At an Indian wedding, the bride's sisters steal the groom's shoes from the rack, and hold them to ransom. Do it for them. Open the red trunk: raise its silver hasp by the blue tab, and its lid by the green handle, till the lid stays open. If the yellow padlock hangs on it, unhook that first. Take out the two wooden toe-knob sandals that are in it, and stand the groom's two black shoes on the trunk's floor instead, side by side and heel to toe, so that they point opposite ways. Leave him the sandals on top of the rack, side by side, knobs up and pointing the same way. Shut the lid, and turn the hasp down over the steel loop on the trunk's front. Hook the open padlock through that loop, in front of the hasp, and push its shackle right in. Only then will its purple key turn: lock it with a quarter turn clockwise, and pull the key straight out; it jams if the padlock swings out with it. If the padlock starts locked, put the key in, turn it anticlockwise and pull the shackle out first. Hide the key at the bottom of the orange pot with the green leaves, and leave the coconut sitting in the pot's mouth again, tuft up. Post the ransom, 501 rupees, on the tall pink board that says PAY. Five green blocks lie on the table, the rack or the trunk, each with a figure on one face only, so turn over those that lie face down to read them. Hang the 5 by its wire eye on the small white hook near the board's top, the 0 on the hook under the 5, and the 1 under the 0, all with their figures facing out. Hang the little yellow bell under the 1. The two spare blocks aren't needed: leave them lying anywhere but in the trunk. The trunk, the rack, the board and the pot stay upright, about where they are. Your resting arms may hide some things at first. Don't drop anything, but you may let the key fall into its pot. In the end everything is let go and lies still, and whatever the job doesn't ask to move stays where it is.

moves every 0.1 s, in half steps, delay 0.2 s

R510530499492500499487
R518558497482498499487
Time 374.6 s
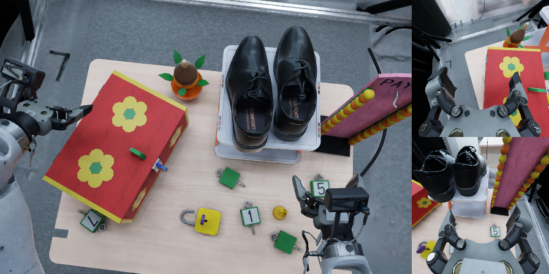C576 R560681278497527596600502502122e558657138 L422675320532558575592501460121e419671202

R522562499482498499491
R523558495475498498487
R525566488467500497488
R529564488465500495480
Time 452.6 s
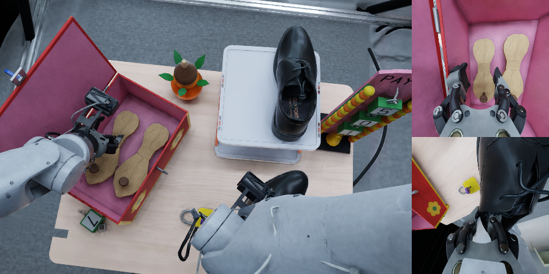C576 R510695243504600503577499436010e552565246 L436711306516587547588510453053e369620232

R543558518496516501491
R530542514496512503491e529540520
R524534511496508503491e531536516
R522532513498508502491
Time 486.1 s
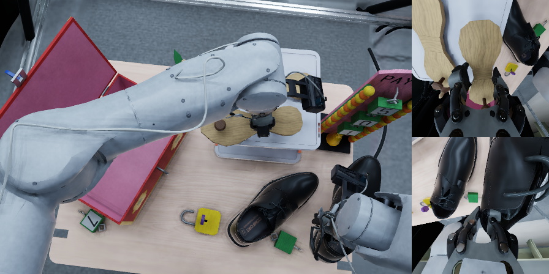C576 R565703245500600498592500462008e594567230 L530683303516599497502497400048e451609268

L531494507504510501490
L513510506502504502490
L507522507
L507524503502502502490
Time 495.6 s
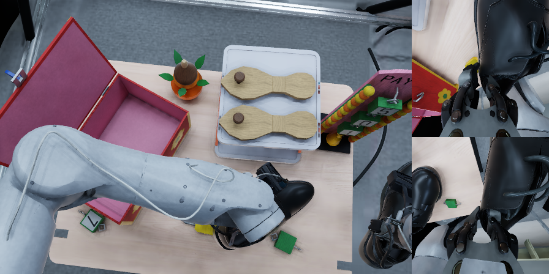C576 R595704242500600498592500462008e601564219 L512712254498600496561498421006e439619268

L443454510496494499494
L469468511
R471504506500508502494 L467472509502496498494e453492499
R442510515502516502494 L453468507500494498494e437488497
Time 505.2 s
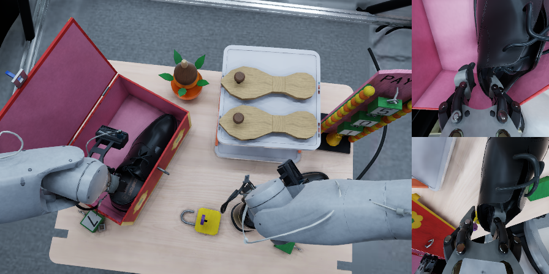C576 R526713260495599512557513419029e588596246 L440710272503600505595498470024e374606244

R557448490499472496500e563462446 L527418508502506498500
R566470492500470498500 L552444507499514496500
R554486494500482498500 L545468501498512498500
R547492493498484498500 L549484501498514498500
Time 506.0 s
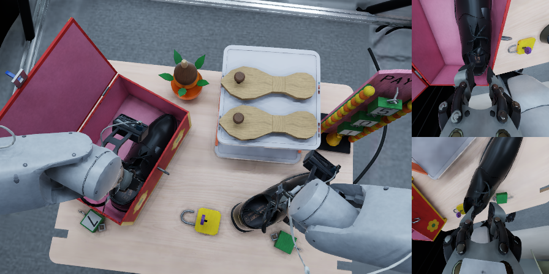C576 R546702257496599510582509444029e603584231 L458695272506600502589496454024e382601253

R545494491498480498500 L560500497498514500505
R557494492497478496500e509464468 L576500495498518500500
R535496493498488498500e496466486 L546500497498510500500
R540492496499486496500 L546504495498510502500
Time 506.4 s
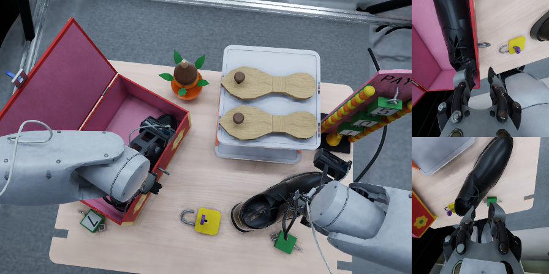C576 R553701255495600508589508455029e606581226 L468696271505600500584496446028e390603259

R550492495497478496500 L558510495498512502500
R558492494497478496500 L575512491498516500500
R538494498500488498500 L546508495500510500500
R538494496498488498500 L546506495500510502500
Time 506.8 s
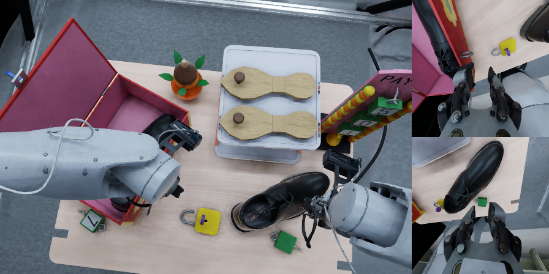C576 R563700254496600506595505469029e606575221 L480697269504600499579496438028e403604266

R547492493498480498500 L560510495500512502500
R562490495497476494500 L573514491500516502500
R540492498499486496500 L546508495498510500500
R540492498499486496500 L546506497500510500506
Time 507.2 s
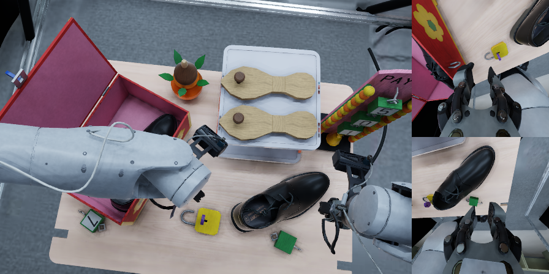C576 R571698253497600504598504482029e605570218 L491699267502600499573497432028e415606269

R547492493498480498500 L558510497500512502506
R562490493497478494500 L573512489500516502500
R542494496497488496500 L546508495500508502500
R540494496497486496500e500490488 L546508495500510502500
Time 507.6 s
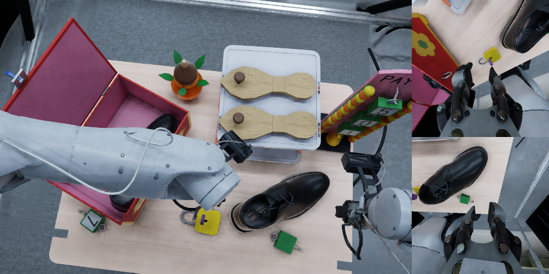C576 R579697252497600503600503495029e604566215 L501701266501600499567498426034e425607271

R550492495497478496500 L558512495500512502500
R554490494497480496500 L568512492500514500500e566522492
R540492496497488496500 L544508496500508500500e542518494
R534494497498488498500 L538506494500506500500
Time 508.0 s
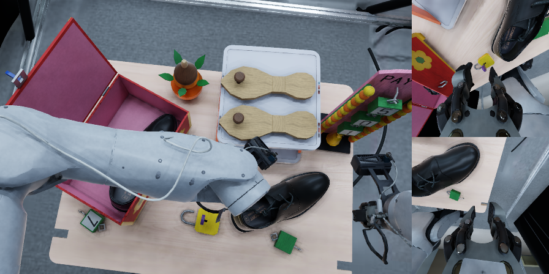C576 R588695252499600501600501509029e604564213 L513703265500600499560499420034e438609270

R532494495498488498500 L536506497500508500500
R532494495497490496500 L536506497500508500500
R524496496498492498500 L526506498
R522496497500494498500 L522504499500504502500
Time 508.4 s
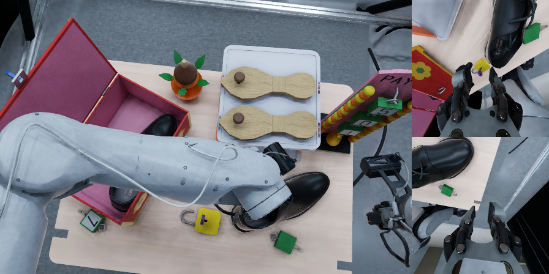C576 R593694251500600500599500517029e603562212 L519704264500600499557499418034e444611269

R520496497500494498500 L516504500
R516498498 L514502500500502500500
R514498498498496498500 L514502500500502500500
R514498496498494498500 L514502500500504500500
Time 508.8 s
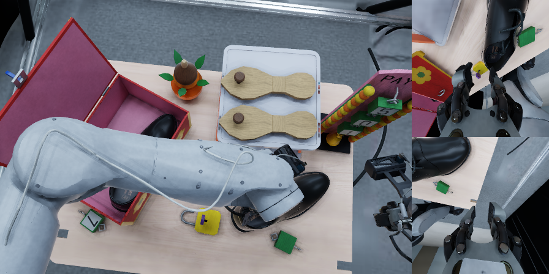C576 R596694251500600500598500522029e603561211 L523705263499600499555499416034e449612268

R514498498 L514504500
R512498496 L508502501
R508498497 L504502501
R506500497
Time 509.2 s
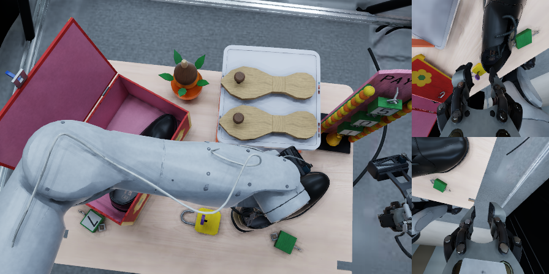C576 R598694251501600499597500524029e602561211 L525705263500600499553499415034e451612267

hold
hold
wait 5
L500530500500502500500
L502554500
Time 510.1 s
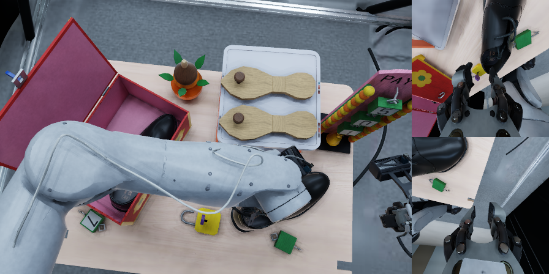C576 R599693251501600499597499524029e602561211 L525706263500600499553499415034e452613267

L500548498
L502538500500502502500
L502536502
L500534500e502530490
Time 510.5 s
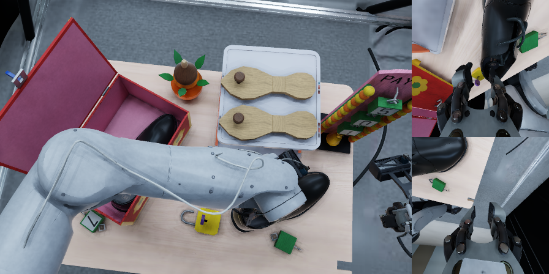C576 R599693250501600499597499524029e602561211 L526714263499600499552500414034e453618265

L500524500e497526492
L501518496
L502516500
L502514500
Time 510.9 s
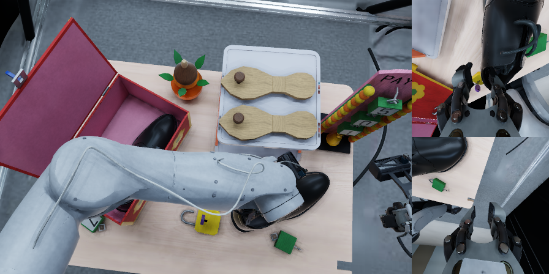C576 R599693250501600499597499524029e602561211 L526720263498600499552500414034e454622264

L500514500
L500514500
L500514500
L500512500
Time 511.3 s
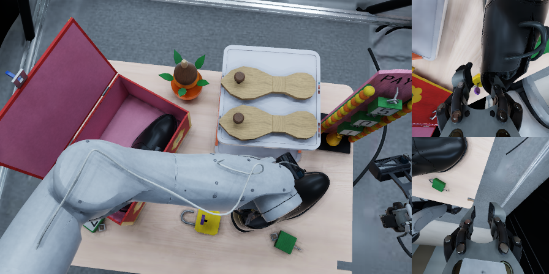C576 R599693250501600499597499524029e602561211 L526723263499600499552500414034e455624263

L500506500500500500466
L502502500500500498466e496510499
L502500500500500498479e494510499
L500500500500498500495
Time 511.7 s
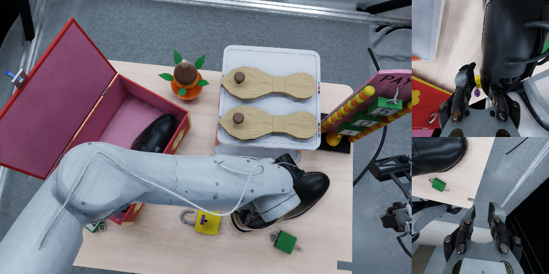C576 R599693250501600499597499524029e602561211 L526724263499600499551500414006e455625263

L500498500500500500495
L500498500500500500495
hold
hold
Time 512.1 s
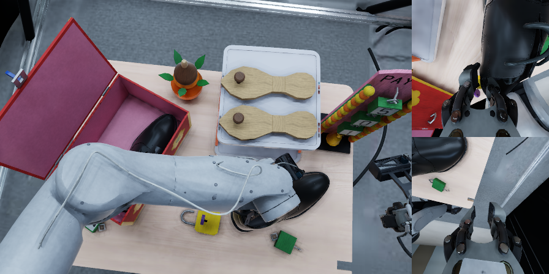C576 R599693250501600499597499524029e602561211 L526724263499600499552500414005e454625263

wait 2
L500470502
L501440504498502500495
L507442507
L509446523496512501495
L507442533493522505495
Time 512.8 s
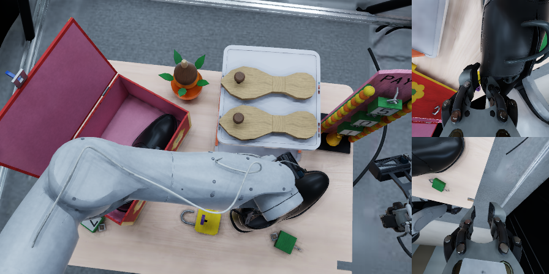C576 R599693250501600499597499524029e602561211 L525716264498600497549499413005e454620264

L510446541495516505495
L502450542494518503495
L492448544492526501495
L492454542494520499495
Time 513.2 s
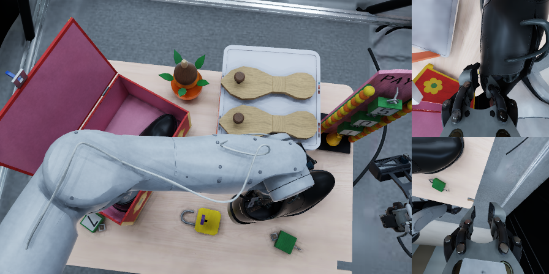C576 R599693250501600499597499524029e602561211 L525707269493599493536496407005e455615266

L480460541495518497495
L465458539493524495495
L467462535495520497495e474454514
L464464532497520494495e468448515
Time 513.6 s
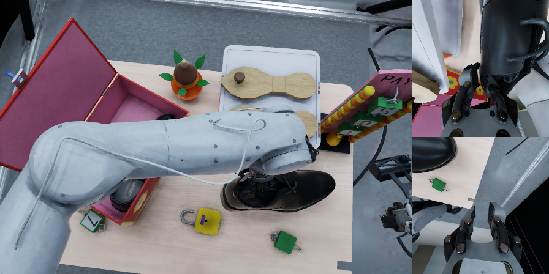C576 R599693250501600499597499524029e602561211 L519698278493599488518490402005e451608268

L454460531501528494495
L452464531501522496495
R482504501500486500500 L456464529503522495495
R466508501500472500500 L454462529505526493495e450450505
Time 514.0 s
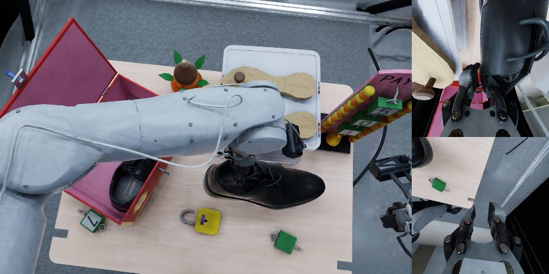C576 R599693250501600499597499524029e602561212 L511692283494599489502489401005e444601270

R460508500498474502500 L458464528505522493495e456448502
R460508500498474502500 L456464533507524495495
R456510500500470502500 L453464537507528495495
R460508500500474502500 L461468534505520495495
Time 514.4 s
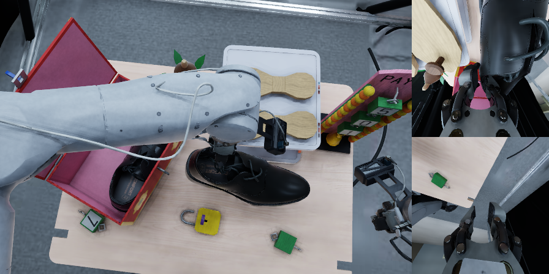C576 R593695251501600498591499541029e601561215 L503685288496600493483492402005e435593271

R459508498498476500500 L463472538507520495495
R458508500500472500500 L460472542509526495495
R460508500500474502500 L462474542507522495495
R460510500498474502500 L464476544505522495495
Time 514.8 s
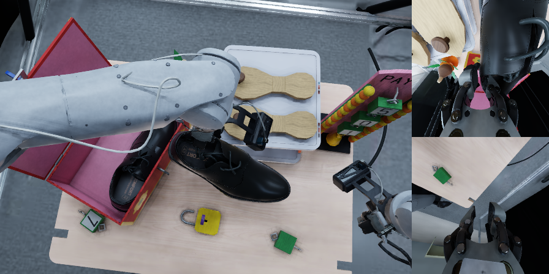C576 R586697251502600499582499558029e598562219 L494680296497600499465498406005e426589271

R456510500498470502500 L463478550508526497495
R460508500500474502500 L467480547508520497495
R459508498500474502500 L465488548508520499495
R453510499498468502500 L459494551508528501495
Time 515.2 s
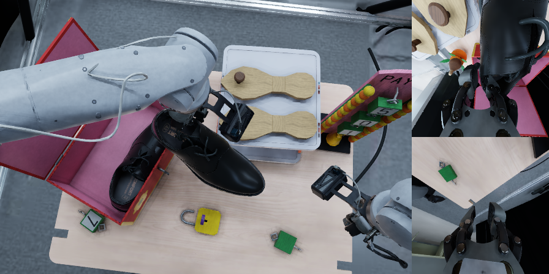C576 R579698252501600498570500572029e595563224 L486676306499600504449503414005e420587270

R461508498498476502500 L467498539506520499495
R457510498500474500500 L459496540507522505495
R449512499500464500500 L456500545507532505495
R439514497498460502500e476514532 L445500540507538509495
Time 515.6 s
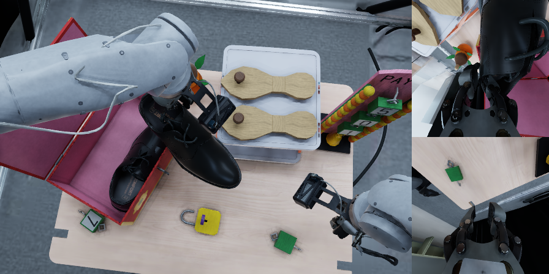C576 R572700252502600498555501583029e592564229 L480676313501600508435507425005e418581268

R441514497498460502500e478516531 L446500530503536510495e502472490
R441514497498460502500 L459504508499536506495e497482492
R443512496498460502500 L464504503499536504495
R441512497498460502500 L467506495497536505495
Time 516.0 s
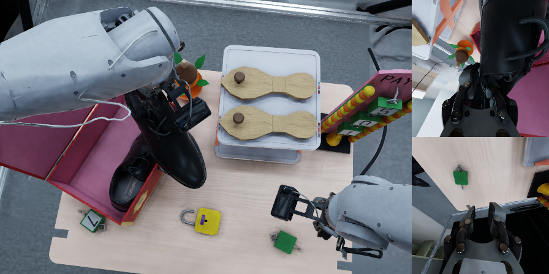C576 R561703252502600498529501596029e586566235 L470677319498599511416505446005e421574266

R441512499500460502500 L467506493495536505495
R441514499500460502500 L466506491495536505495e519468489
R443514498498462502500 L465506493495536507495e523468489
R441514499500460502500 L461508494497538508495
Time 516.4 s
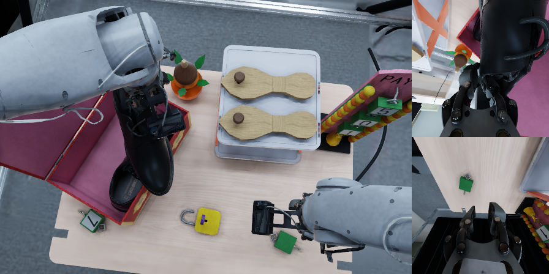C576 R550705253501600498501502600029e578568241 L465679317499600508404502471005e420571265

R441512499500460502500 L465510495497536507495
R441512497498460502500e467520523 L466512491497536507495
R441514501500460502500e469522521 L467512493497536507495
R441514499501462504500 L466512491495536505495
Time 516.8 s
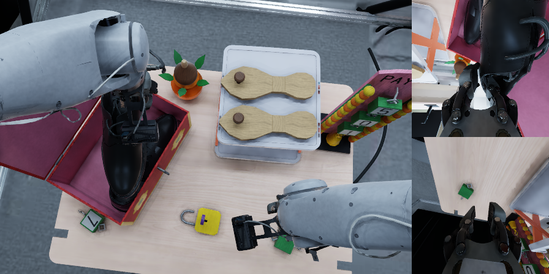C576 R538708253501600498469502595029e569572247 L457682316496600506400496502005e422567263

R441514497500462502500 L465512493497536505495
R441512497500460502500 L477506495499520504495
R439512497500460502500 L492500497
R441514497500460502500
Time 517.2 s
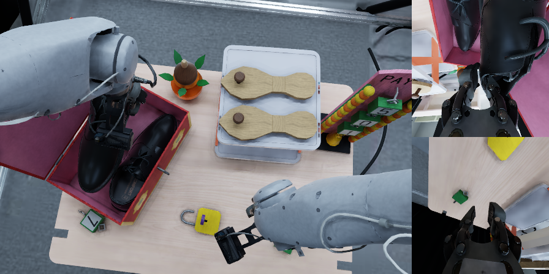C576 R528711253501600499447501585029e562575250 L452684315494600505402493521005e421567263

R441514497500460502500
R441514497500462502500
R439512497500462502500e463524510
R439512497500460502500e469528511
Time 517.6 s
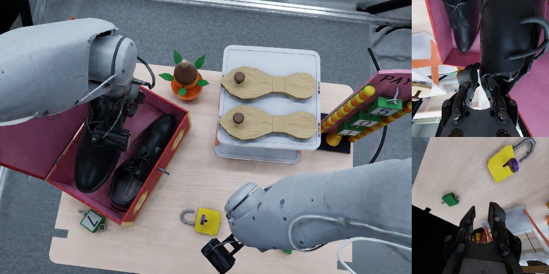C576 R517714253500600500426500567029e553578253 L452684314494600505403493521005e421567263

R439512497500462502500
R443512494500464502500
R448512493502468502500
R459510494500476502500e493530509
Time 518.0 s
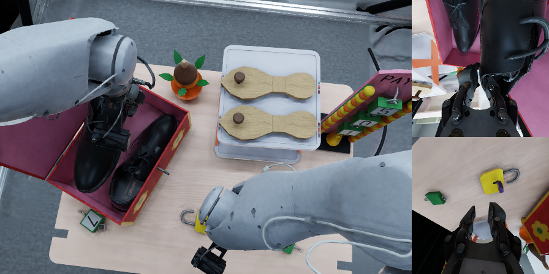C576 R506716253500600500410500544029e547583254 L452684315494600505403493521005e422567263

R467510495500482500500e508534511
R473510498500488502500
R477508497498488502500
R481506497498490500500
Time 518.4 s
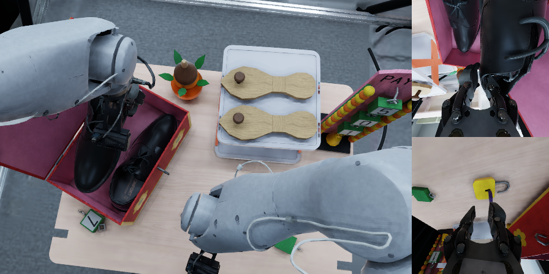C576 R499718253500600502405500530029e544588255 L452684315494600505403493521005e422567263

R481506497500492500500e511524506
R483506496500492502500e517530508
R481506495499494504500
R486504498500494502500
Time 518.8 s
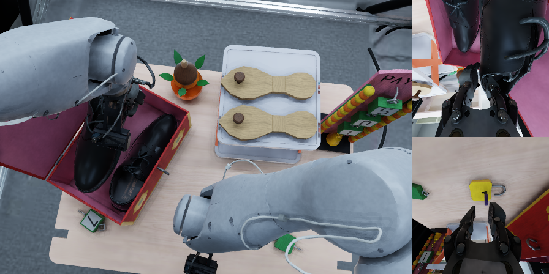C576 R496720252500600502403500523029e543591256 L452684315494600505403493521005e422567263

R490500498
R495498497e508510503
R496498499e510510502
R496500499
